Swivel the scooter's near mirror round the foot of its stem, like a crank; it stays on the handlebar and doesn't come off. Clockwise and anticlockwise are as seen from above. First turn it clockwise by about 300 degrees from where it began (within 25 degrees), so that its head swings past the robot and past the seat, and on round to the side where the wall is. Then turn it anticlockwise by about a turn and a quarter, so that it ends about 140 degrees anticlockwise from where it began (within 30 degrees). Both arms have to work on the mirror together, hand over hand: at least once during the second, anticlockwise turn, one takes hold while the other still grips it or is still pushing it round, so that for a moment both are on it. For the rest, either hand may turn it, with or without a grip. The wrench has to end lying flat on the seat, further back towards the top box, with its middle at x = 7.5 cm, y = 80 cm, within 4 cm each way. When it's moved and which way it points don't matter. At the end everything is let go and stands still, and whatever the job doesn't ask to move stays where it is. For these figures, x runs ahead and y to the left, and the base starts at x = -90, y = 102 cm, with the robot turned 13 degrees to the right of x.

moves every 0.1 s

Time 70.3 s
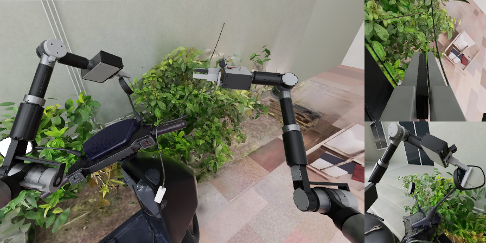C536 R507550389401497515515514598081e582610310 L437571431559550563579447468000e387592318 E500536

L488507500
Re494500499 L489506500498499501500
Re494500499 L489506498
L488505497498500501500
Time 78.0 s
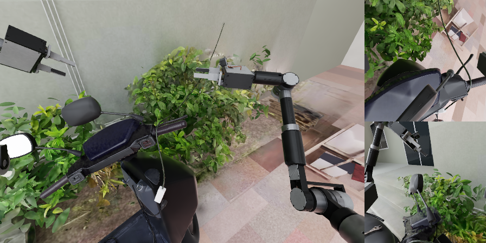C536 R508550389401497516515514598081e580609309 L394551400563559550577447465082e357580312 E500536

hold
hold
hold
hold
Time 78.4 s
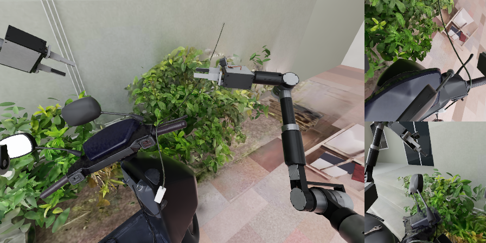C536 R508550389401497516515514598081e580609309 L394552400563559550577447465082e357580312 E500536

hold
hold
hold
hold
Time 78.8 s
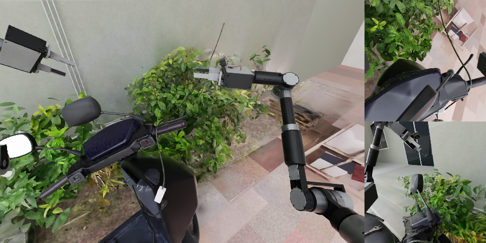C536 R508550389401497516515514598081e580609309 L394551400563559550577447465082e357580312 E500536

hold
hold
hold
hold
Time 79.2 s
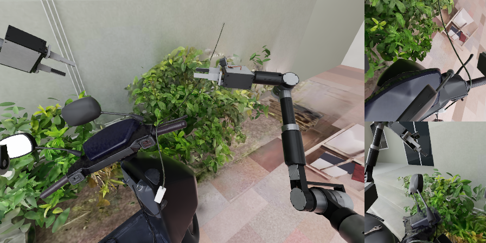C536 R508550389401497516515514598081e580609309 L394551400563559550577447465082e357580312 E500536

done
